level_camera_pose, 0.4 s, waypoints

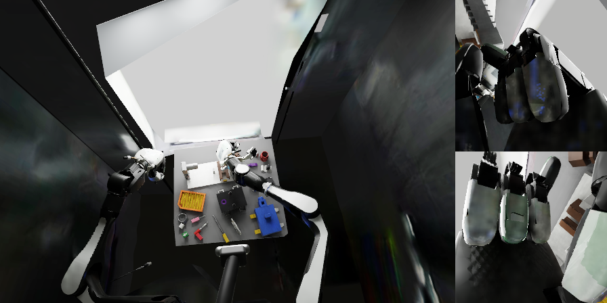R 19 1147 528, 6 100 3, 66 -2 -75, 39, tips 47 100 70, 52 38 78, 23 78 2, 36 76 -13, 48 75 -28. L -281 993 373, 60 79 -11, 3 12 99, 0, tips 30 -87 60, 33 -66 65, 9 -85 -1, 27 -83 -16, 40 -82 -29. Camera 1189, -2 90 43, 100 2 0
R505787382506600503566498425039t500500500i500500500m500500500r500500500l500500500 L430748343560579489503512599000t500500500i500500500m500500500r500500500l500500500

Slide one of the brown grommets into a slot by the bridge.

R506794383507600502566497425036t500501500i500499500 L430748344560579489504511599000
